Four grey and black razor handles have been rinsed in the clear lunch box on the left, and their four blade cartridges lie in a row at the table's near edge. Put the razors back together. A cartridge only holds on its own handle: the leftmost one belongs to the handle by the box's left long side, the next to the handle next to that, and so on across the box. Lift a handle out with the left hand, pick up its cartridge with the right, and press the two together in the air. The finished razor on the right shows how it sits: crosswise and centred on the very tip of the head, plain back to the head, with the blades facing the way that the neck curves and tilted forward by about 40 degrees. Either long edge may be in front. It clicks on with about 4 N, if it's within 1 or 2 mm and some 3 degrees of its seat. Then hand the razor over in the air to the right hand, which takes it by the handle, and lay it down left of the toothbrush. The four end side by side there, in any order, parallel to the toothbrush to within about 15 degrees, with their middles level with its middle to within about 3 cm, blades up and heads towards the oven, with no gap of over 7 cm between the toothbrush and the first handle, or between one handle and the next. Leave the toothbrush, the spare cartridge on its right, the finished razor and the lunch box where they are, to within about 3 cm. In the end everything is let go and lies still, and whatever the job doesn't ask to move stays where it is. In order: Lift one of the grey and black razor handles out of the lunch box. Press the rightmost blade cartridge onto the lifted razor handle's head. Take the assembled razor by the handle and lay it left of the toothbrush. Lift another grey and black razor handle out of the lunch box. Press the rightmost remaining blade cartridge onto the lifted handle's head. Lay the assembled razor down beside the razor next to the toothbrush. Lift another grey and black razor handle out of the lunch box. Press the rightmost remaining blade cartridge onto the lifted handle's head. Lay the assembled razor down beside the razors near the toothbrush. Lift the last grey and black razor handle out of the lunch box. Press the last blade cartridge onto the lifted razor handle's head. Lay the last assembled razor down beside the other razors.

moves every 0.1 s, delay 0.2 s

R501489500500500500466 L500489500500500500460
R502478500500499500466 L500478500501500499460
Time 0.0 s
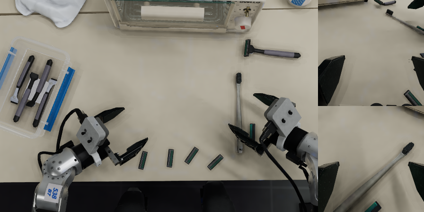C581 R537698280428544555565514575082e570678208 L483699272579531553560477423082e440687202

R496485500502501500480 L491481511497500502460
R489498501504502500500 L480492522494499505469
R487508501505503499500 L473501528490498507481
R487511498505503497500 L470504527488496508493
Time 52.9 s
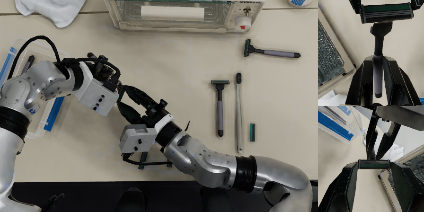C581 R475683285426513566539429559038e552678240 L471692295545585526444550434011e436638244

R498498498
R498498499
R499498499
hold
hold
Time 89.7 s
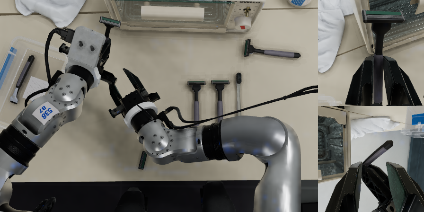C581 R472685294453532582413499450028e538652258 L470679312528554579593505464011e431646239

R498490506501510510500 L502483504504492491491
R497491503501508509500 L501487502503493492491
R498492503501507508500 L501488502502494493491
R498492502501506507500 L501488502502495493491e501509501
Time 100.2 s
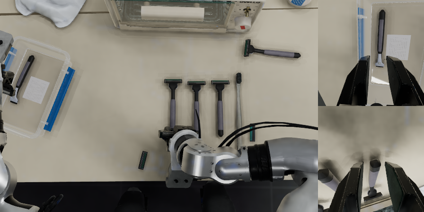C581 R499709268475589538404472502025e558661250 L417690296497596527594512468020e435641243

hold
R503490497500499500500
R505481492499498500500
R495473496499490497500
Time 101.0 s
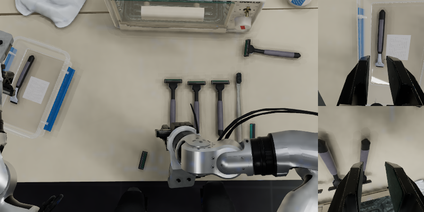C581 R498700268474590535403476490030e557654252 L417690296497596527594512468020e435641243

R483503496498478492500
R486503495497478492500
R487503494497478492500
R489502493497478491500
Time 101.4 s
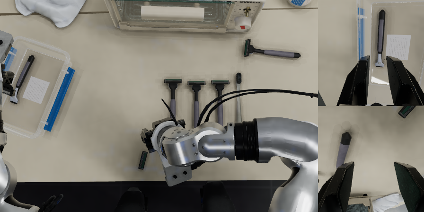C581 R491700267474593526408484463047e550649256 L417690296497596527594512468020e435641243

R490502492498479492500
R493502491498479492500e480495504
R494502491497479492500
R494500491497478491500 L499506500498501503500
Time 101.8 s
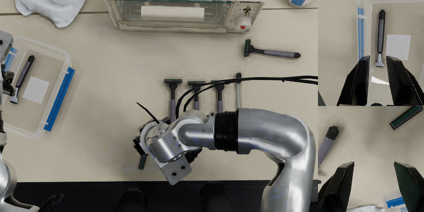C581 R487701263477596517420491440047e542645258 L417690296497596527594512468020e435641244

R495499491498478492500 L498512501496501506500
R498501490498479491500 L497522501496501505500
R499501490498481491500 L495526499498500503500
R500500494499487493500 L495519499
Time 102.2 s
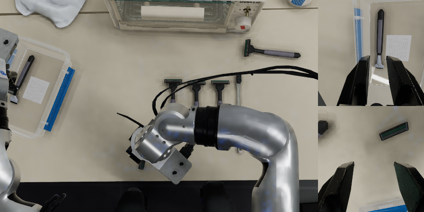C581 R485701259482598508436495423047e535644259 L418692296495597525593514467020e436642245

R501500494499488494500 L500514501
R501500494499488494500 L501514502
R501499493499487494500 L501515501
R501499497500492496500 L501509501
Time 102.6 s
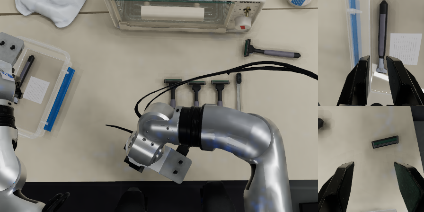C581 R485701255490599502455497411047e529642258 L416700296491597523593516466020e437646246

R501502497500493497500 L500504501
R499504497500494497500
R499504496500493496500
R500504496500493496500
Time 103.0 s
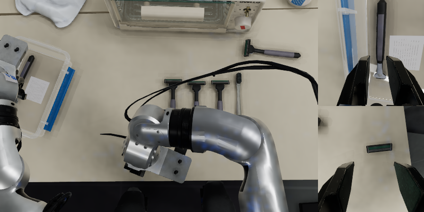C581 R486701253495600500465498406047e526642258 L417703296492597523593516466020e437648246

R500505497500493496500
R500504498500494497500
R500502500501497498500
hold
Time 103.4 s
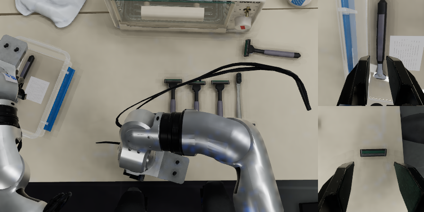C581 R486703250500600498474498403047e522643257 L417703296492597523593516466020e438648246

hold
hold
R499507501 L500503499
R499512501 L500506499
R499515502 L501507499500499499500
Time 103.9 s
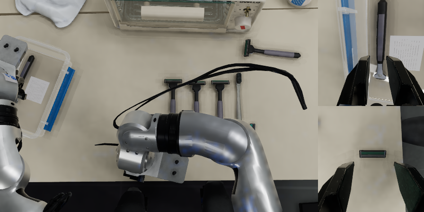C581 R486704250501600498476499403047e522643257 L417703296492597523593516466020e438648246

R499511502502501500500 L501505501
R499508502 L501506501
R500508502 L501507501
R500509501 L501507500
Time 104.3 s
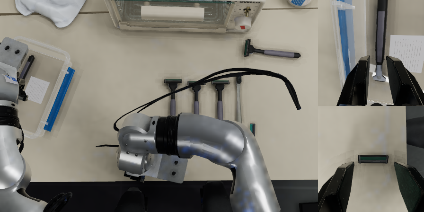C581 R486708250501600499476499403047e521647257 L416706296492597523593515467020e438649246

R501508500 L501507501
R502506500e501498500 L501507501
R502505500e501496501 L500505501
R502503500 L500502500
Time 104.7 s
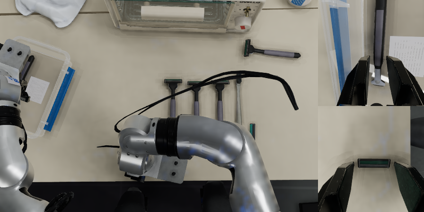C581 R486710250501600500476500403047e521648256 L417708295492597523593515467020e438651246

R502503500
R502502500
R502502500
R502503500
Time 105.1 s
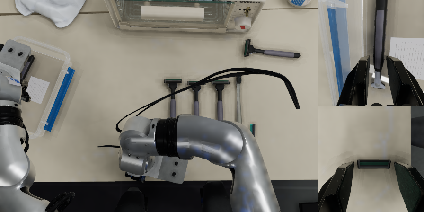C581 R486710250500600500475500403047e521647256 L417709296492597523593515467020e438652247

R502503500
R502502500
R502502500
R502503500499500500500 L500501500500500500481
R502503500 L500501500500500500481
R502503501499500500460 L500500500500500501490
R502503501500500500460 L500500500500500500490
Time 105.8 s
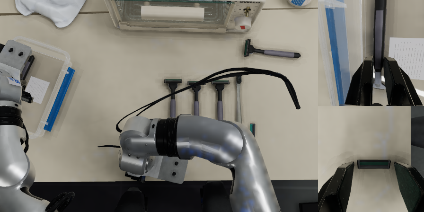C581 R486710250500600500475500403047e521647256 L417709296492597523593515467011e438652247

R501503499499500500463 L500500500500500500490
R501503499499500499463
R501503499500501499463
R501503499
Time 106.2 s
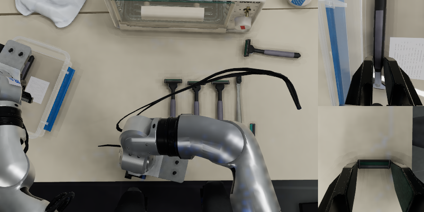C581 R486710251500600500476500403038e521647257 L417709296492597523593515467011e438652246

R502503499
R502503499
R502503499
R502503499
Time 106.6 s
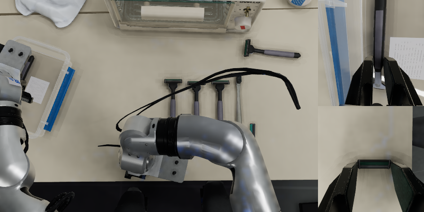C581 R486710251500600500476500403038e521647257 L417709296492597523593515467011e438652246

R502503499
R502503499
R502503499
R503496499500500499490 L501489499
R505489499500499499490 L501477499499500501490
R496479503499504504490 L503463501502502499490
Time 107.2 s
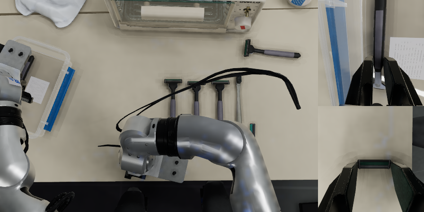C581 R486710251500600500475500403038e521647257 L417709296492597523593515467011e438651246

R485473507497510509490 L502456501505502497490
R478472510495515513490 L504462503507504495490
R476474512493517515490 L511470506508507493490
R479476511491518514490 L518476509510510490490
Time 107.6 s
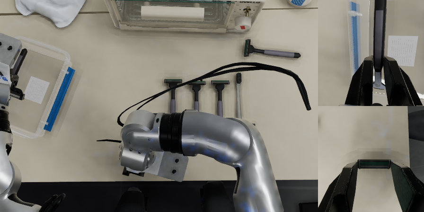C581 R484704252495600499470498405038e523643257 L417696296496596528593514467011e435645243

R482476510490518514490 L524476513513512488490
R487477507489517513490 L531478514514514486490
R491477505488516512490 L535478514514514485490
R493479502486515511490 L535481511513514484490
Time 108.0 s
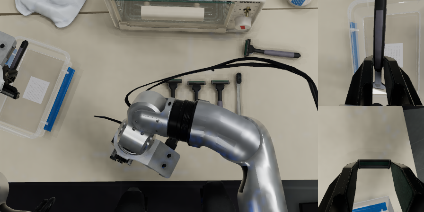C581 R478696256479598492452483414038e526641258 L422689298509592538591508459011e432641239

R494480501485515511490 L536482510513515483490
R494481500484515511490 L535484506513514483490
R494481500484515512490 L534484504512514483490
R494482500483515512490 L533484502512513482490
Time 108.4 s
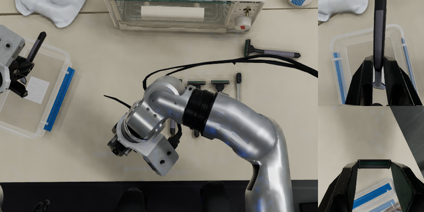C581 R476690257466592483441465428038e531640258 L433684301531583546584499445011e429642236

R495483501483515512490 L532484500512513482490
R496483501482514511490 L531484498512512482490
R497483503482514511490 L531483497512512482490
R499483504482513511490 L530480497512511482490
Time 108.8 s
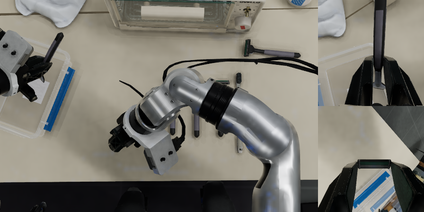C581 R475684258452583473435445448038e536641259 L442683301553570548574491433011e427644233

R500483504482513511490 L529478497512511482490
R501482505482513511490 L528477495513511482490
R502482505482512512490 L527477494513510482490
R503483506481512512490 L527477493513510482490
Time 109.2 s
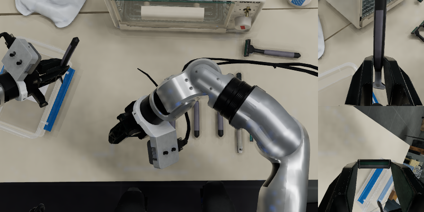C581 R475680260440573467435431468038e540642259 L451680299569555547564485424011e426646232

R504483506481512512490 L526475493514509482490e498512496
R504483506481511512490 L524475493514509482490e498513496
R505483507481511512490 L524473492515509482490
R506484507481510512490 L522470492516508482490
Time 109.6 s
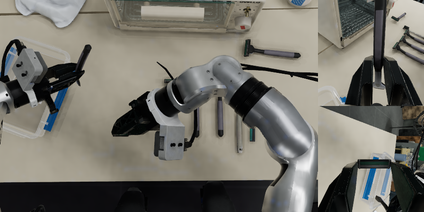C581 R477675262426555462441419498038e545645258 L461677295584533543550483415011e425650230

R508484507481510512490 L521473489515508482490
R509486507481510511490 L520474488515507482490
R509486507481510511490 L519474487516507482490
R509486506481509512490e511515494 L518474486516506483490
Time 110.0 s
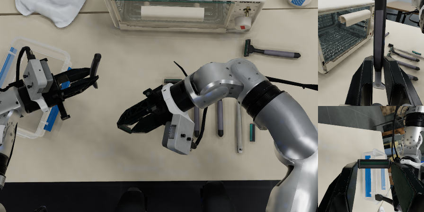C581 R479670265415537462453415524038e549649257 L468672291592510537538487408011e425655229

R509487505480507512490e510516493 L516474486516506483490
R510485506480507513490 L515475484516505483490
R510484507481507513490 L514475483516505483490
R512487506481507512490 L512475482517505484490
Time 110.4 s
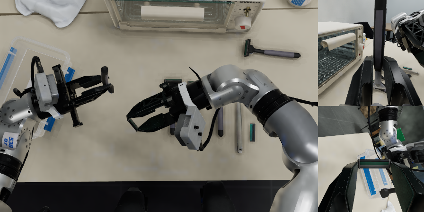C581 R483668267408518465466419548038e553654254 L475666286595488529529495404011e426660228

R512489504480506512490 L511475481517505484490
R513490505479505512490 L511476480517505484490
R513491505479505512490 L510477479516504484490
R513493505481504511490 L509478480515504486490
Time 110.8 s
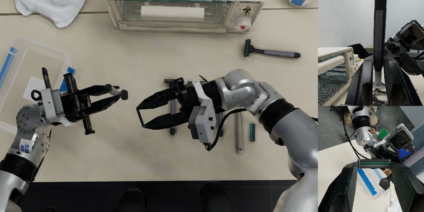C581 R487665270404498471480430569038e556657252 L480661280592467519523507403011e428665228

R512495504483504509490 L507481481514504488490
R510495503486503507490 L506484484512503490490
R506495502491502504490 L503489489508502494490
R505497502493501504490 L502490490507501495490
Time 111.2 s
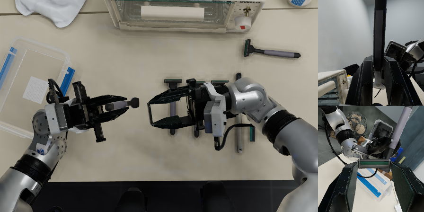C581 R492664272404482478491445583038e558661249 L483655274586450508520519404011e430670229

R505498502493501504490 L501490491507501495490
R506498502492501504490 L502490490507501494490
R505497501493501504490 L502490490506502495490
R506498502493501504490 L502491490506502495490
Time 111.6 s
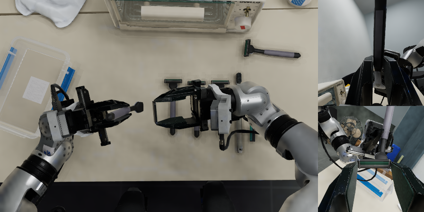C581 R494663272405477482495453588038e560662248 L485653271583445503520524405011e432672229

R506498502493501504490 L502491490506502495490
R504497502495501503490 L501492493505501496490
R502497501497501502490 L500493495504501497490
R501498500 L499495497
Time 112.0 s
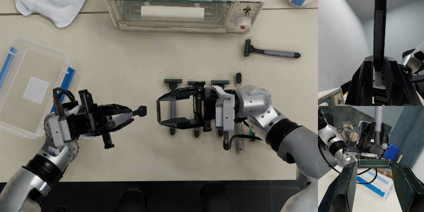C581 R495663273405472485497460592038e561663247 L486652268581441499519528406011e433673229

R501498501 L499495498
L499495499
L499495498
L499496498
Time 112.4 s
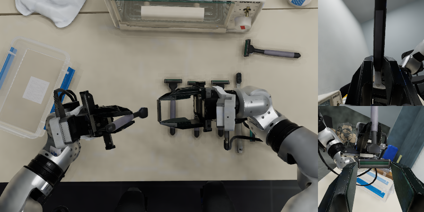C581 R495663273405471485498461592038e561663247 L486652267580441497519530406011e433674229

L499497499
hold
hold
hold
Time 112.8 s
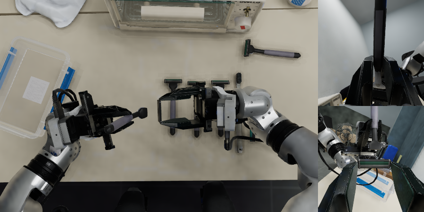C581 R496663273405471486498462592038e561663247 L486651267580440496519531407011e433673229

hold
R498500501501501501490
R494500501502503501490
R493500501503503501490
R494501498503501499490
R495501497
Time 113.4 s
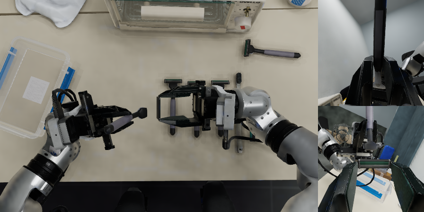C581 R495662274406469489502462592038e561663247 L486650267580440496519531407011e433673229

R495500497
R495499497
R497499497
R498500498
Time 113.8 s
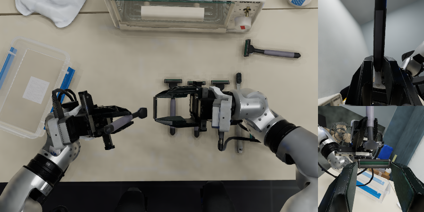C581 R494662274405469490503461592038e560663247 L486650267580440496519531407011e433673229

R498500497
R498501498
R498501497
R498501498
hold
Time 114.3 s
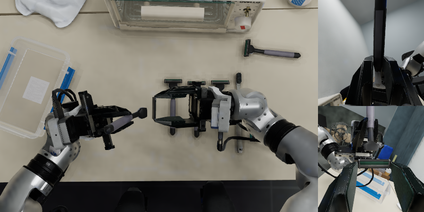C581 R493662274405469490503461592038e560663247 L486650267580440496519531407011e433673229

hold
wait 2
R501497498501499501490
R502494496502497501490
R500494497501497501490
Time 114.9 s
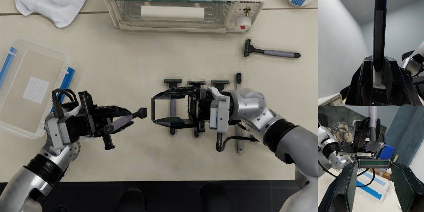C581 R493662273405470488502460592038e560663247 L486650267580440496519531407011e433673229

R499494499
R499495501
R498496501
R499497501
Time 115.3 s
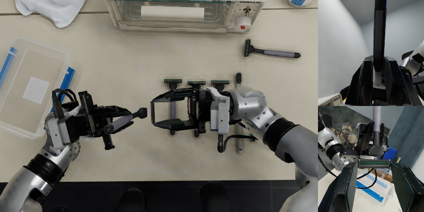C581 R493661272406470485499458591038e560662248 L486650267580440496519531407011e433673229

hold
hold
hold
hold
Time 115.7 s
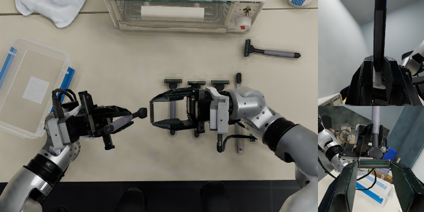C581 R492661272406470485499458591038e560662248 L486650267580440496519531407011e433673229

hold
R500498501500501501490
R500498501
R499498500
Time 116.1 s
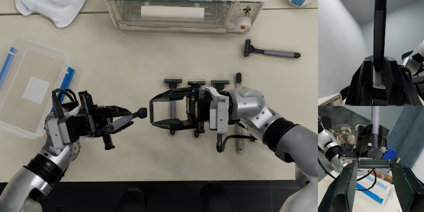C581 R492660272406469485499459591038e560662248 L486650267580440496519531407011e433673229

R498499499
R497499499
R497499500
R496499499
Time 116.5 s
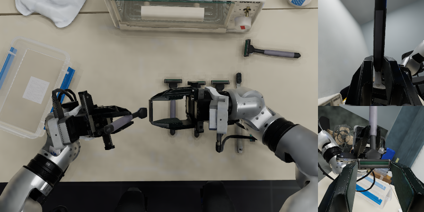C581 R492660272406468486501459591038e560662248 L485650267580440496519531407011e433673229

R495499499
R494498498
R495499498
R496499498
